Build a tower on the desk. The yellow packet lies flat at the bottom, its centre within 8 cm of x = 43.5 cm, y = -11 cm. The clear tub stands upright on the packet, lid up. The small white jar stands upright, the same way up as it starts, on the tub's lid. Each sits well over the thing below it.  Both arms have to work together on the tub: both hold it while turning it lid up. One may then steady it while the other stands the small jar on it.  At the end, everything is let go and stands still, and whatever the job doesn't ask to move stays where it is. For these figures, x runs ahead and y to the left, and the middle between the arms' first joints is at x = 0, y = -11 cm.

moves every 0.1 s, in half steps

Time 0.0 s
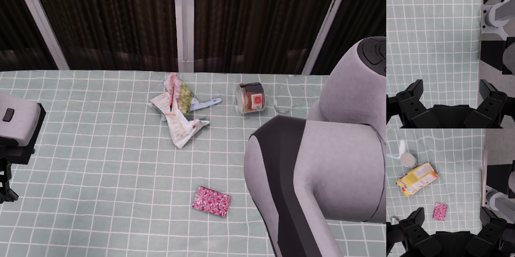C560 R547648306499600500491500400085e540563188 L424651312499600495493495400085e415563198

R507520522500494500460
R515540541500488500460
R517550547498486500460
R522570557496482500460
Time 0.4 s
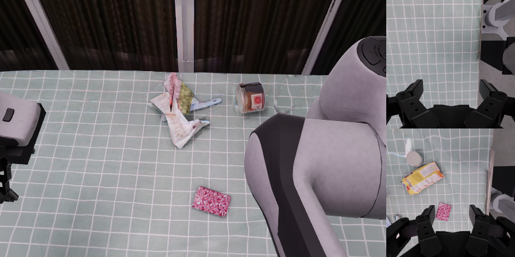C560 R548650311498600503495503400049e540562192 L424651312499600495493495400085e415563198

R526580564494480498467
R529586572494478498475
R526570561492482497486
R526568564492482497500
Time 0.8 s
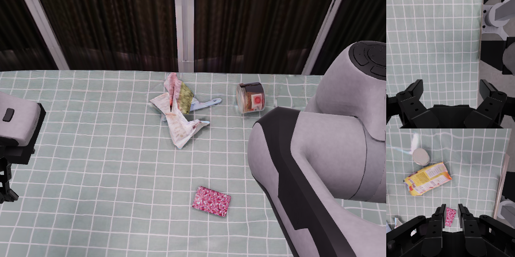C560 R550660318498600503503503400020e542557204 L424651312499600495493495400085e415563198

R526566568494480496500
R529570576496478496500
R524562563496480496500
R524566565494480496500
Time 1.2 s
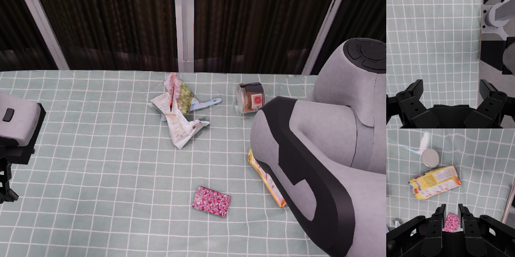C560 R553667327498600502511503401020e543555218 L424651312499600495493495400085e415563198

R524570569494478496500
R527576576496476496500
R522566565496480496500
R522570567494480496500
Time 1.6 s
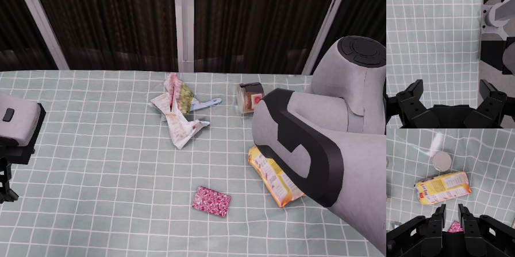C560 R556675335498600502520502402020e545555231 L424651312499600495493495400085e415563198

R522572569494480496500
R525576577496478496500
R520566565496482496500
R520572567496482498500
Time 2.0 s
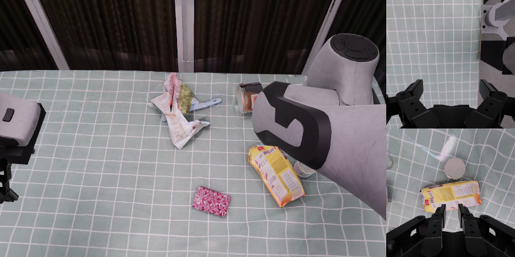C560 R559683343499600501528501404020e546557244 L424651312499600495493495400085e415563198

R520574571496480498500
R523576575498478498500
R520568565498482500500
R518566559498486500500
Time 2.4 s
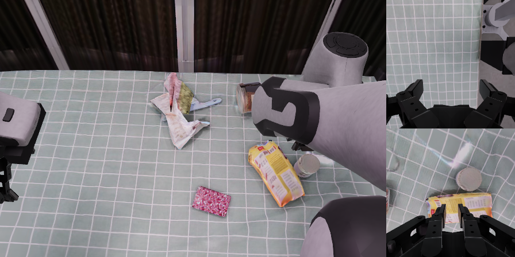C560 R562691352501600501537500407020e546561256 L424651312499600495493495400085e415563198

R515560553498488502500
R513552547498488502500
R513546543498490502500
R510540537498492502500
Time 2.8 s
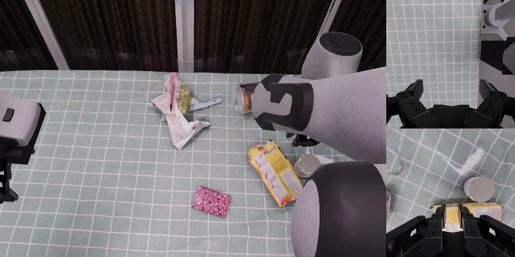C560 R564697357501600500542500409020e547564263 L424651312499600495493495400085e415563198

R508536532500494502500
R506534528500494502500
R504532526500494504500
R503532524498494504500
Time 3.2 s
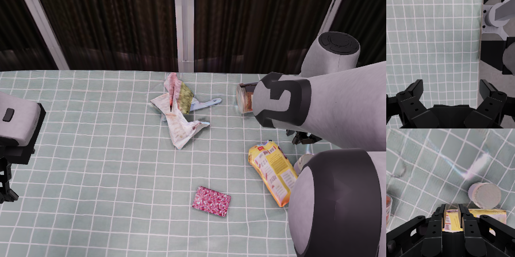C560 R565699360501600500544500410020e547566267 L424651312499600495493495400085e415563198

R504532526498494504500
R503528522
R501526518
R499522514
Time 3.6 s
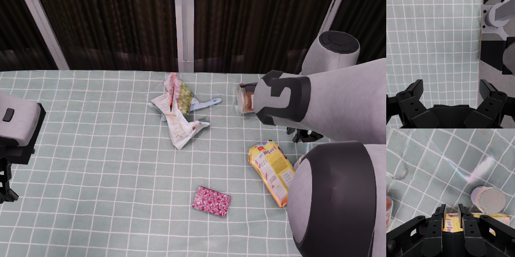C560 R566701361501600500546499411020e548568269 L424651312499600495493495400085e415563198

R497520510
R497518508
R497516508
R499516508
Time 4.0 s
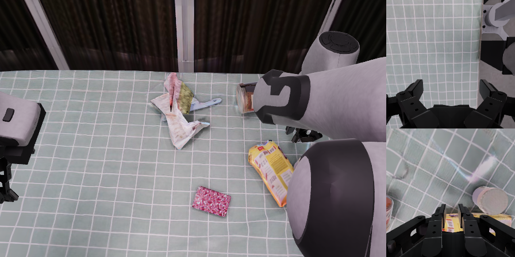C560 R565702362500600500546500411020e548568270 L424651312499600495493495400085e415563198

R500512506
R500508504
hold
hold
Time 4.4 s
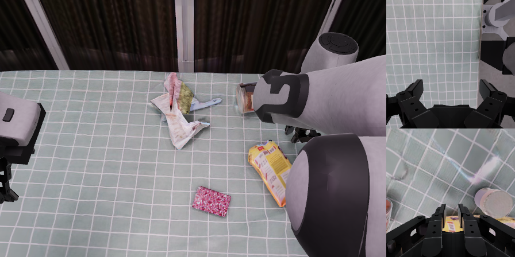C560 R565704363500600499546499411020e548570272 L424651312499600495493495400085e415563198

R498494498
R500494498
R500496496
R500496496
R500496496
R500496496
R500496496
R500496496
R498516494
R496538492
R493566488
R491592487500498498500
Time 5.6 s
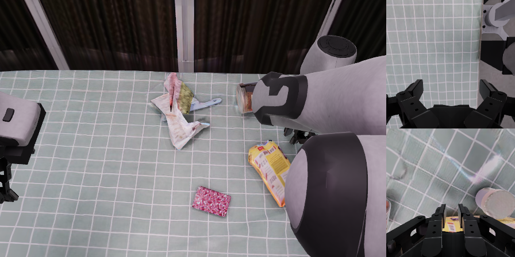C560 R565706362499600500546500411020e548570273 L424651312499600495493495400085e415563198

R479586483
R469568480
R457542485500486500500
R449520487502474500500
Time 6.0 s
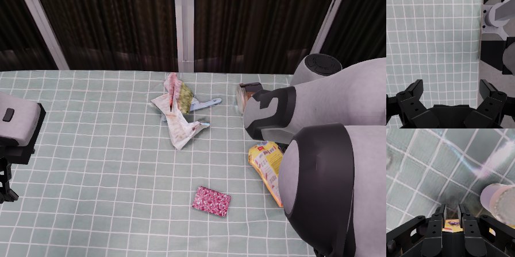C560 R561716360499600499549499413020e548574277 L424651312499600495493495400085e415563198

R445508489502462498500
R447504485502458498500
R449502479502456496500
R452500473502454496500
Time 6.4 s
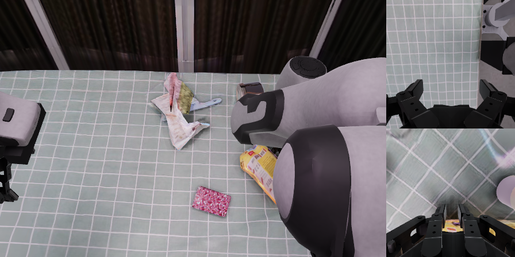C560 R552717360497600499565501424020e547574277 L424651312499600495493495400085e415563198

R454498469502452494500
R456496465502452494500
R457494461502452494500
R459492458502452494500
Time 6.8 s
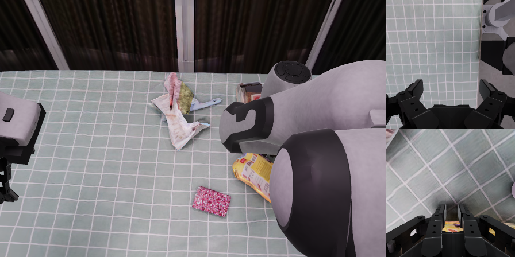C560 R545717357497600499581502441020e546573276 L424651312499600495493495400085e415563198

R474492466502466494500
R488492473502478494500
R505474490502494494500
R516454503502502494500
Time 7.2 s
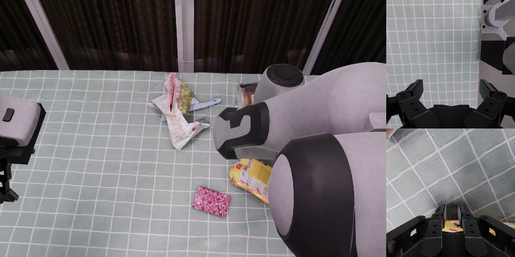C560 R542716355497600500586502448020e545571274 L424651312499600495493495400085e415563198

R518434499502518494500
R520420493500534494500
R523428479498546494500
R524444464498552496500
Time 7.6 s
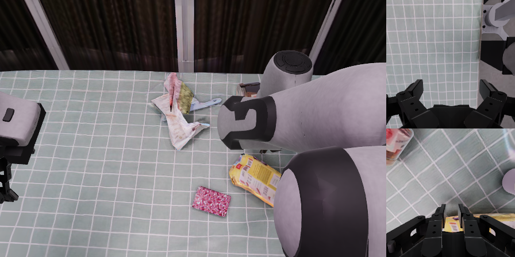C560 R545707357498600501577502436020e545568269 L424651312499600495493495400085e415563198

R527466450498554496500
R530484438498556496500
R530494432496556498500
R530496432498556498500
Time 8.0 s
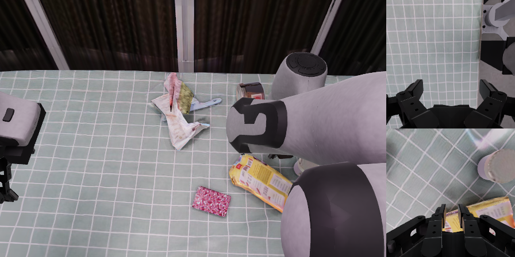C560 R550704351499600499557500418020e545564264 L424651312499600495493495400085e415563198

R530494434500556498500
R530492436502556498500
R530492436502558498500
R530492436502558500500
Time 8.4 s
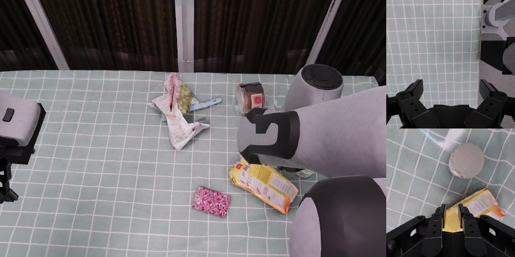C560 R556704343500600499533499405020e546562260 L424651312499600495493495400085e415563198

R528492436502556500500
R528492436502556500500
R528492436502556498500
R528492436502556498500
